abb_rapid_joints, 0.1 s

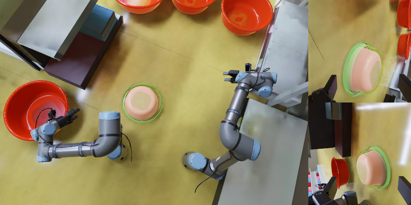R joints -109 -112 -68 -111 151 -24, 597 -409 410, 12 88 -47, -7 -46 -88, 87. L joints 10 -85 -109 -125 56 64, 235 587 285, 66 -53 -54, 41 -34 84, 87. Camera -17 72 1676, 27 -1 -96, 11 -99 4
T_ROB_R: MoveAbsJ [-109.2,-112.0,-67.7,-110.7,150.6,-24.1], vmax, fine, tool0;
T_ROB_R: g_MoveTo 87.5;
T_ROB_L: MoveAbsJ [9.6,-84.8,-109.0,-125.5,56.2,63.8], vmax, fine, tool0;
T_ROB_L: g_MoveTo 87.0;

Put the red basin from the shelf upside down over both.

T_ROB_R: g_MoveTo 87.6;
T_ROB_L: MoveAbsJ [16.4,-83.0,-104.9,-127.6,55.7,60.1], vmax, fine, tool0;
T_ROB_L: g_MoveTo 87.5;
